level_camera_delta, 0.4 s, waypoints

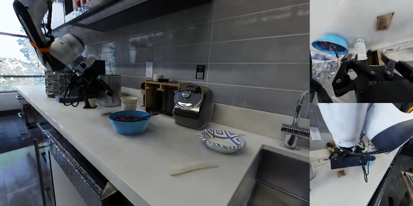R -218 135 794, 71 69 15, -22 0 98, 87. Camera 262, 1 21 98, 100 -3 0

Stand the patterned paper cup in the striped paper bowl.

R517489468503505483501
